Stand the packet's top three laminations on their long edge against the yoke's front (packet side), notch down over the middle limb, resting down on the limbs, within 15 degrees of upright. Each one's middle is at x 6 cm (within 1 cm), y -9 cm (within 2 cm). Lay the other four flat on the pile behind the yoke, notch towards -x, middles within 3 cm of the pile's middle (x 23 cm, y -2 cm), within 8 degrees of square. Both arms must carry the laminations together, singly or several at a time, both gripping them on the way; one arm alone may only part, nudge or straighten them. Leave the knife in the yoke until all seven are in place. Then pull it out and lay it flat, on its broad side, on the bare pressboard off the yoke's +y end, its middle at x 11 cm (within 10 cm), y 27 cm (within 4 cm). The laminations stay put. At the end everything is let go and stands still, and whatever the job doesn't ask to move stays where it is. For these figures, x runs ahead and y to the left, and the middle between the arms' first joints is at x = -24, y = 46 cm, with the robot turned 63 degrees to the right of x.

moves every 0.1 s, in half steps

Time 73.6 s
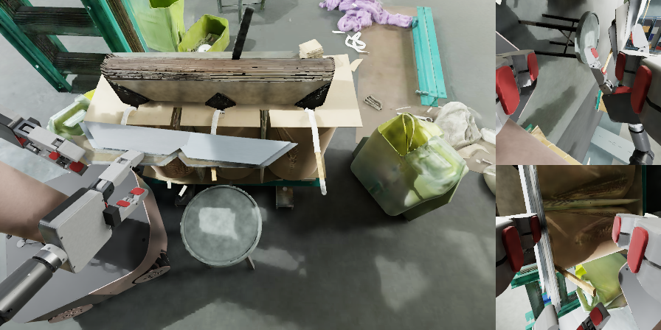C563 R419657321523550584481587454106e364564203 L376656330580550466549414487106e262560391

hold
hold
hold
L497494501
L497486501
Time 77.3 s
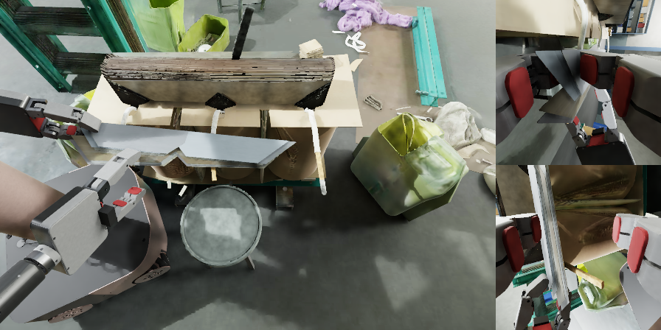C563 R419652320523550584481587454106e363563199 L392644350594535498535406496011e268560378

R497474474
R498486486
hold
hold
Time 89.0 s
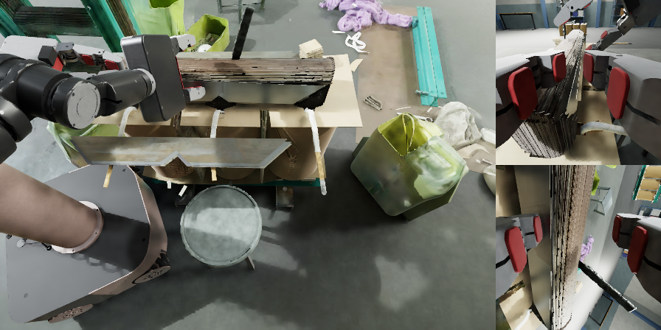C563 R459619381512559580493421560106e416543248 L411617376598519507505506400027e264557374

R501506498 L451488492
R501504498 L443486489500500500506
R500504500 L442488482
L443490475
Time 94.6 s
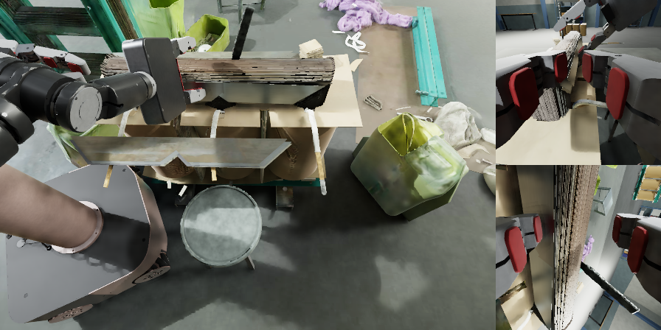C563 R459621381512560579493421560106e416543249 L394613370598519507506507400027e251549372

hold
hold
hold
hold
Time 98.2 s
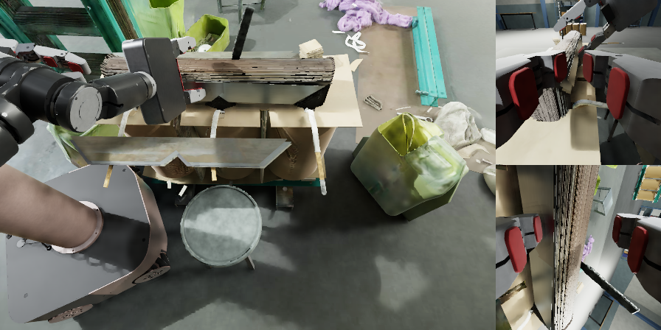C563 R459621381512560579493421560106e416543249 L394613370598519507505507400030e251549372

hold
hold
hold
hold
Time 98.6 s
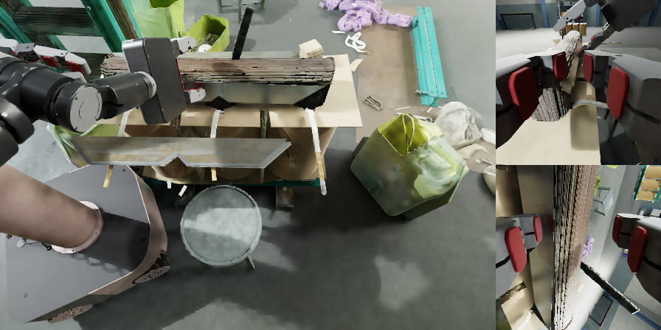C563 R459621381512560579493421560106e416543249 L394613370598519507505507400029e251549372

hold
hold
hold
hold
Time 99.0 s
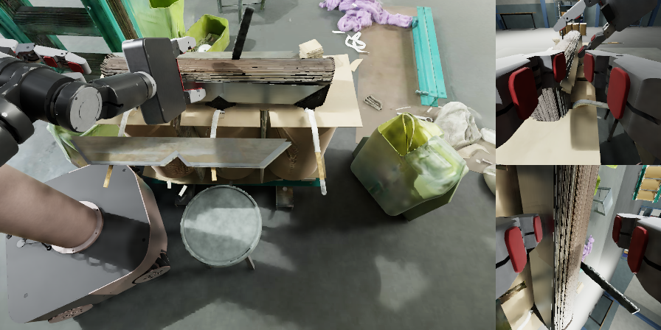C563 R459621381512560579493421560106e416543249 L394613370598519507505507400032e251549372

hold
hold
hold
hold
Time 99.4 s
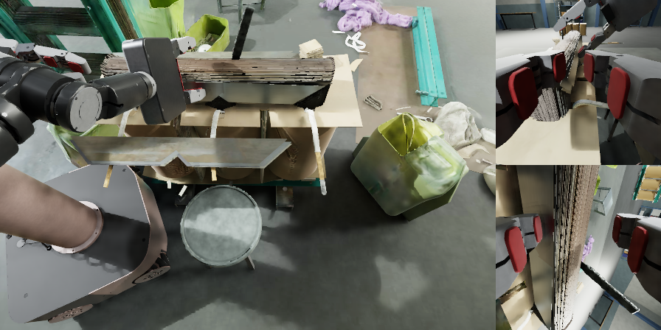C563 R459621381512560579493421560106e416543249 L394613370598519507505507400032e251549372

hold
hold
hold
L500500500501500498505
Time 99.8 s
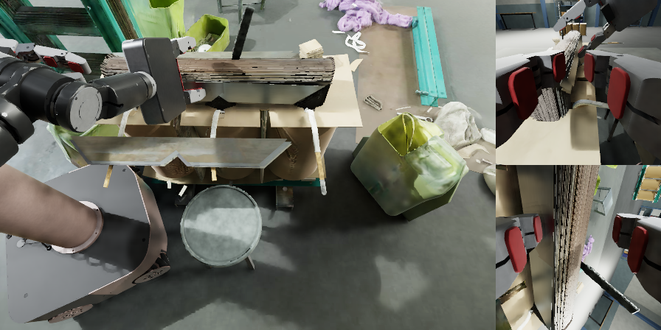C563 R459621381512560579493421560106e416543249 L394613370598519507506507400032e251549372

hold
hold
hold
L500500500500500500505
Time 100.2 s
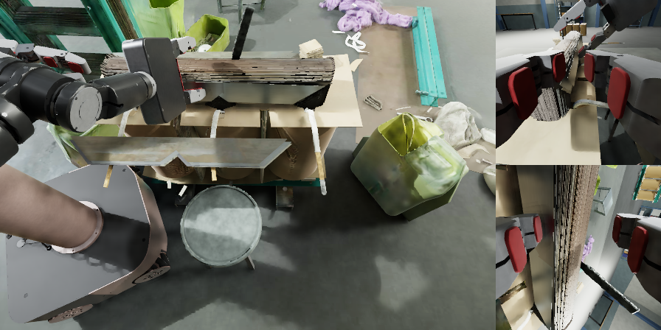C563 R459621381512560579493421560106e416543249 L394613370598519507506507400032e251549372

hold
hold
hold
hold
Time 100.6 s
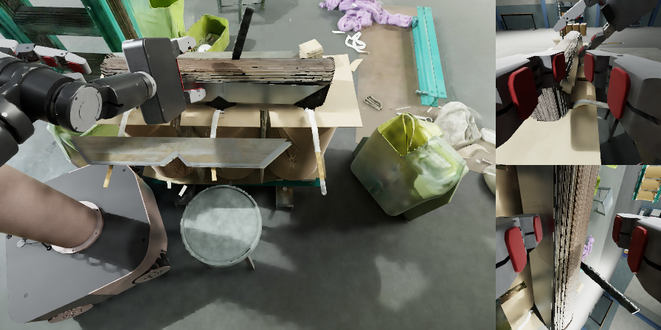C563 R459621381512560579493421560106e416543249 L394613370598519507506507400032e251549372

hold
hold
hold
hold
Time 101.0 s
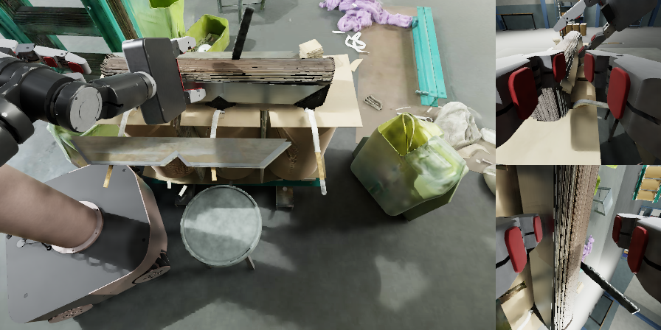C563 R459621381512560579493421560106e416543249 L394613370598519507506507400032e251549372

hold
hold
hold
hold
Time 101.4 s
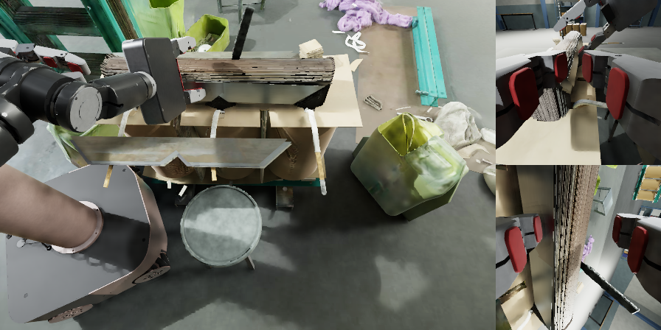C563 R459621381512560579493421560106e416543249 L394613370598519507506507400030e251549372

L500500500500500500505
hold
hold
hold
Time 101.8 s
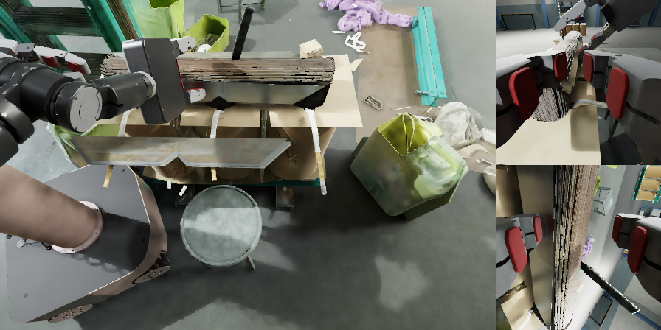C563 R459621381512560579493421560106e416543249 L394613370598519507506507400028e251549372

hold
hold
hold
hold
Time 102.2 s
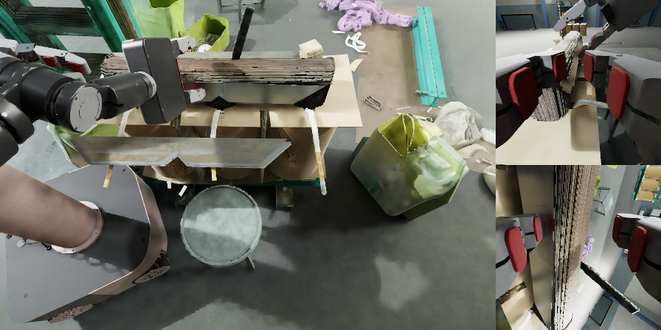C563 R459621381512560579493421560106e416543249 L394613370598519507506507400030e251549372

hold
hold
hold
L500500500500500500505
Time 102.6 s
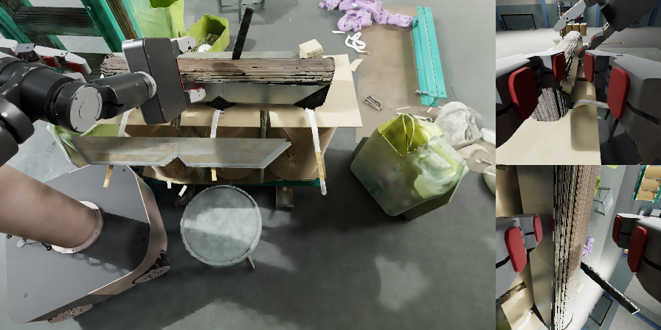C563 R459621381512560579493421560106e416543249 L394613370598519507506507400032e251549372

hold
hold
hold
L500500500500500500505
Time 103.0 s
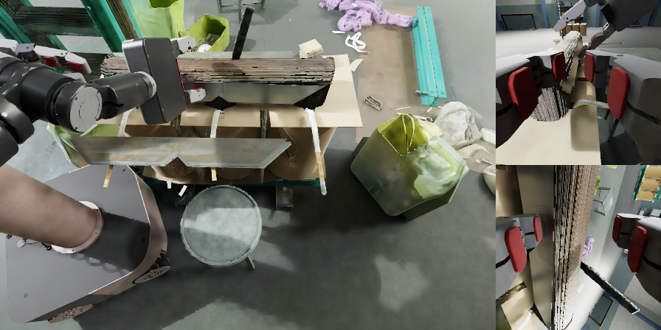C563 R459621381512560579493421560106e416543249 L394613370598519507506507400032e251549372

hold
hold
hold
L500500500500500500505
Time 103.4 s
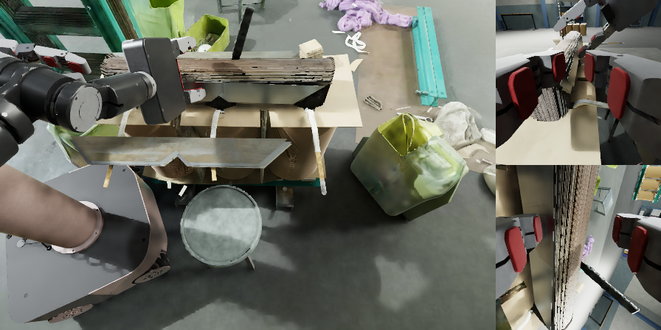C563 R459621381512560579493421560106e416543249 L394613370598519507506507400032e251549372

hold
hold
L500500500500500500505
hold
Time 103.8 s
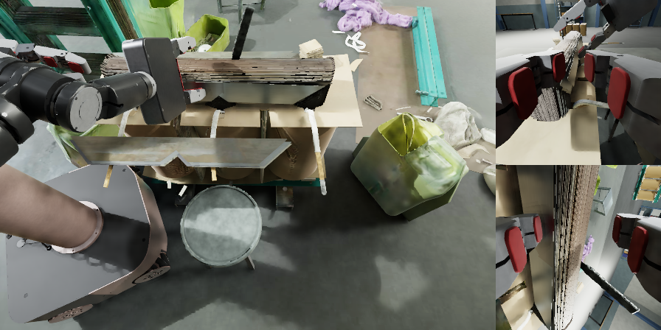C563 R459621381512560579493421560106e416543249 L394613370598519507506507400031e251549372

hold
hold
L500500500500500500505
hold
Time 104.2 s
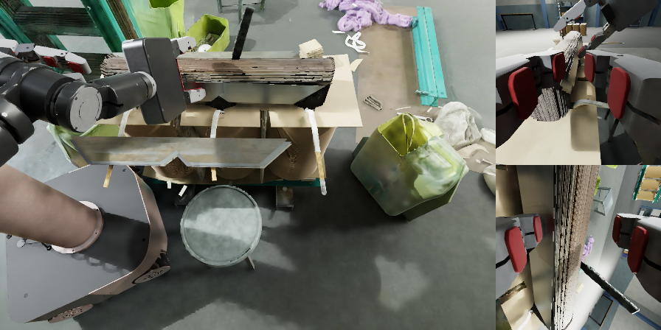C563 R459621381512560579493421560106e416543249 L394613370598519507506507400033e251549372

hold
hold
hold
hold
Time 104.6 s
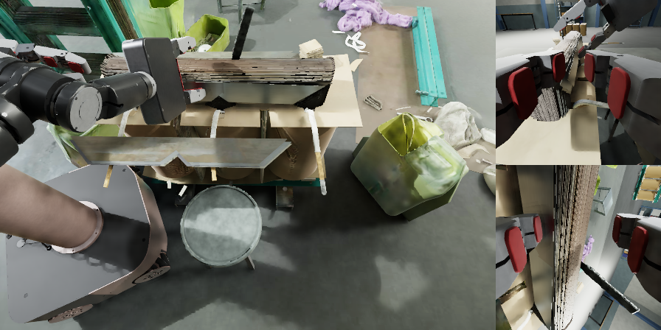C563 R459621381512560579493421560106e416543249 L394613370598519507506507400031e251549372

hold
hold
L500500500500500500505
hold
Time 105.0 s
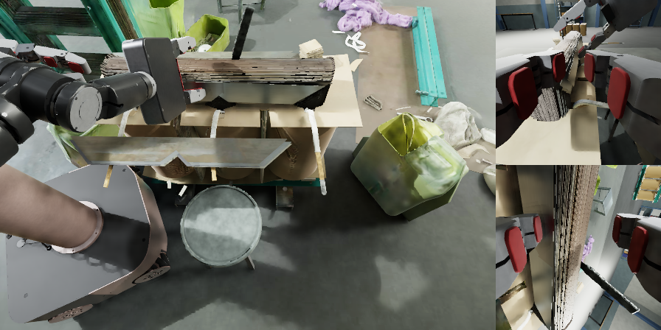C563 R459621381512560579493421560106e416543249 L394613370598519507506507400030e251549372

hold
hold
L500500500500500500505
hold
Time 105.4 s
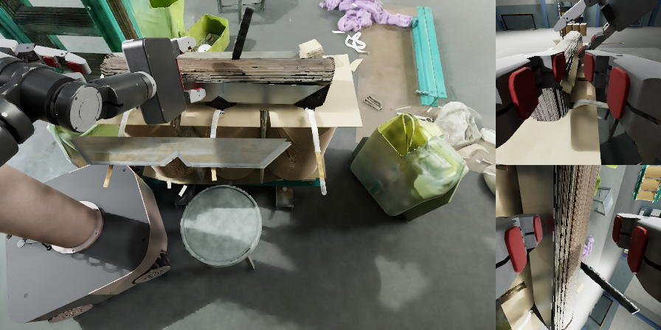C563 R459621381512560579493421560106e416543249 L394613370598519507506507400029e251549372

hold
hold
hold
hold
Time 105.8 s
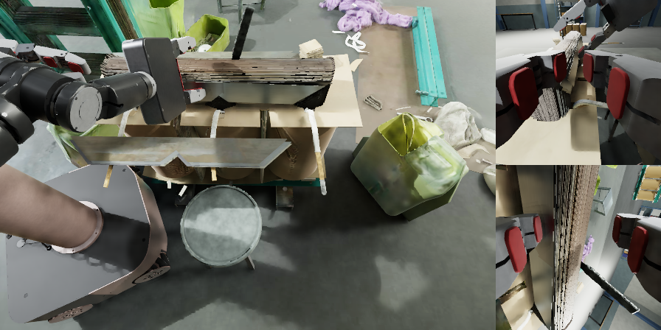C563 R459621381512560579493421560106e416543249 L394613370598519507506507400027e251549372

hold
L500500500500500500505
hold
hold
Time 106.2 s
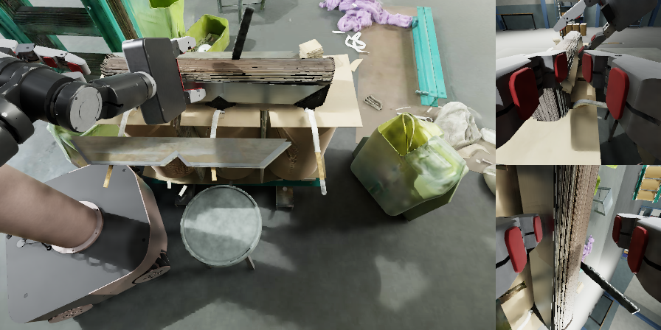C563 R459621381512560579493421560106e416543249 L394613370598519507506507400027e251549372

hold
L500500500500500500505
hold
hold
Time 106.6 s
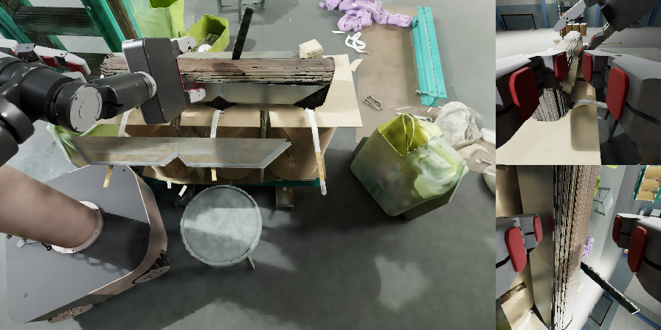C563 R459621381512560579493421560106e416543249 L394613370598519507506507400028e251549372

hold
hold
hold
hold
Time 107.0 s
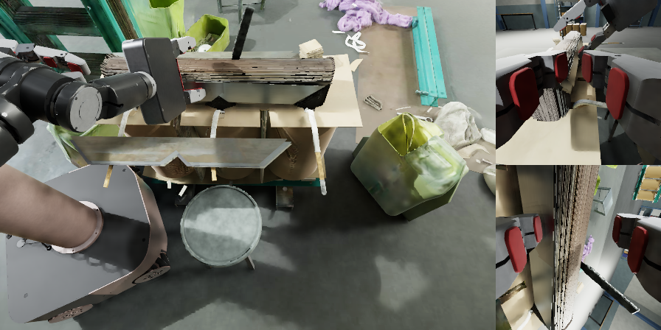C563 R459621381512560579493421560106e416543249 L394613370598519507506507400026e251549372

hold
hold
hold
hold
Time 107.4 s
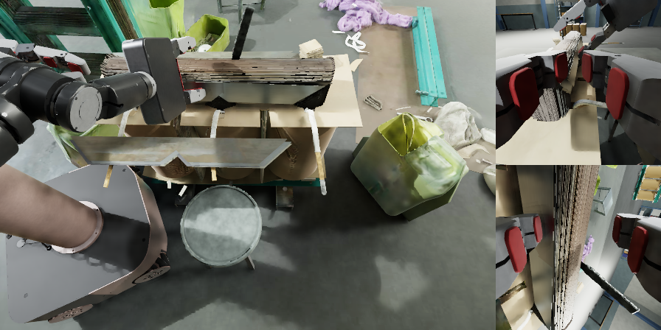C563 R459621381512560579493421560106e416543249 L394613370598519507506507400026e251549372

L500500500500500500505
hold
hold
hold
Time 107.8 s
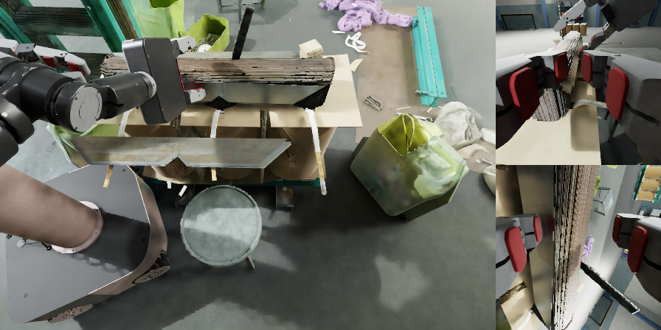C563 R459621381512560579493421560106e416543249 L394613370598519507506507400029e251549372

L500500500500500500506
hold
hold
hold
